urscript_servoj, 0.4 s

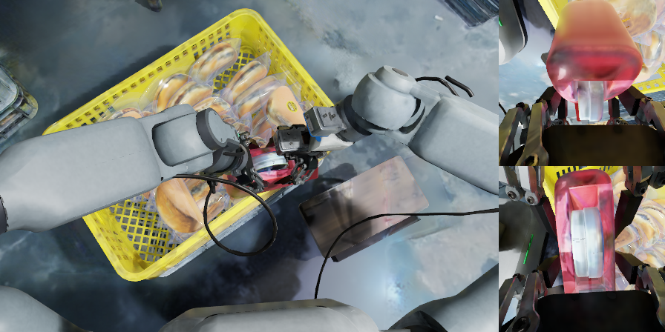R joints -145 -31 113 115 49 -34 -58, 352 -49 491, -10 56 -82, 99 17 0, 77. L joints -83 -67 111 -121 69 -25 -17, 348 -28 506, 7 -42 -91, 99 17 0, 74. Camera 142 14 1334, 24 -2 -97, -7 -100 0
servoj([-2.5317, -0.5457, 1.9735, 2.0005, 0.8636, -0.5916, -1.0092]) # right
rq_move(61) # right
servoj([-1.4515, -1.1759, 1.9442, -2.1083, 1.2075, -0.4449, -0.2941]) # left
rq_move(68) # left

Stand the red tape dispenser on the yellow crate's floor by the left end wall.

servoj([-2.5299, -0.5436, 1.9733, 2.0040, 0.8649, -0.5932, -1.0087]) # right
rq_move(24) # right
servoj([-1.4491, -1.1748, 1.9434, -2.1074, 1.2077, -0.4471, -0.2934]) # left
rq_move(171) # left
